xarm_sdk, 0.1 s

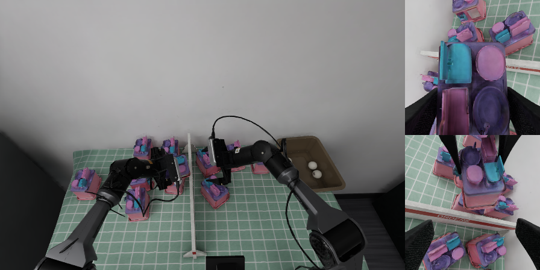R 340 -6 292, 25 72 -65, 88 10 46, 99. L 355 131 257, 49 -41 -77, -87 -23 -44, 77. Camera -66 22 919, 66 -2 -75, -3 -100 -1
right.set_servo_cartesian([340.3, -5.8, 292.5, 144.7, -37.2, 120.0])
right.set_gripper_position(845)
left.set_servo_cartesian([354.9, 130.8, 256.6, -150.5, -27.9, -90.1])
left.set_gripper_position(655)

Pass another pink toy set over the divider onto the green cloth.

right.set_servo_cartesian([340.2, -5.9, 292.8, 144.7, -37.2, 119.9])
right.set_gripper_position(847)
left.set_servo_cartesian([342.9, 87.3, 267.8, -147.6, -28.4, -99.6])
left.set_gripper_position(510)
